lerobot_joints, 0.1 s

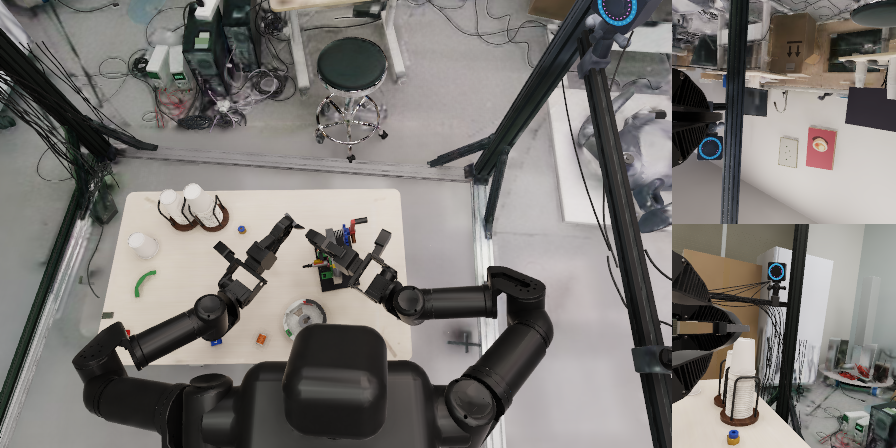R joints 113 -133 -74 -129 -144 -36 11, 429 68 262, 59 80 -6, 5 -11 -99, 37. L joints 154 110 116 -125 148 -18 -26, 474 133 257, 80 -59 10, -4 11 99, 8. Camera 48 -5 1288, 38 0 -93, 0 -100 -1
{"right_j1.pos": 113.1, "right_j2.pos": -132.9, "right_j3.pos": -74.2, "right_j4.pos": -129.3, "right_j5.pos": -143.9, "right_j6.pos": -35.6, "right_j7.pos": 10.7, "right_grip.pos": 39, "left_j1.pos": 154.0, "left_j2.pos": 110.4, "left_j3.pos": 115.7, "left_j4.pos": -125.3, "left_j5.pos": 148.3, "left_j6.pos": -18.3, "left_j7.pos": -26.1, "left_grip.pos": 8}

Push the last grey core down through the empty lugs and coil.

{"right_j1.pos": 113.1, "right_j2.pos": -132.9, "right_j3.pos": -74.2, "right_j4.pos": -129.3, "right_j5.pos": -143.9, "right_j6.pos": -35.6, "right_j7.pos": 10.7, "right_grip.pos": 39, "left_j1.pos": 153.9, "left_j2.pos": 110.5, "left_j3.pos": 115.7, "left_j4.pos": -125.3, "left_j5.pos": 148.3, "left_j6.pos": -18.4, "left_j7.pos": -26.1, "left_grip.pos": 0}
